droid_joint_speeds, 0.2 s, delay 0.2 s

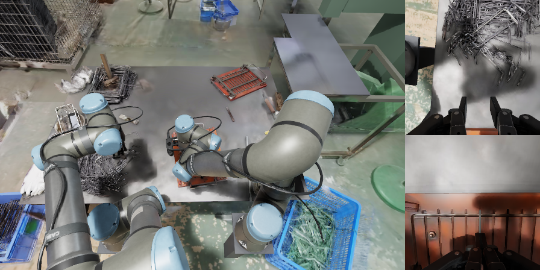R joints -32 -99 -130 -42 88 -42, 343 7 23, 3 0 -100, 98 18 3, 2. L joints -62 -54 -133 -84 89 -72, 275 271 194, 1 0 -100, 99 16 1, 36. Camera -166 -45 980, 57 -2 -82, 0 -100 2

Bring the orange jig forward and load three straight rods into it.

[0.00, 0.00, 0.00, 0.00, 0.00, 0.00, 0.81, 0.00, 0.00, 0.00, 0.00, 0.00, 0.00, 0.59]
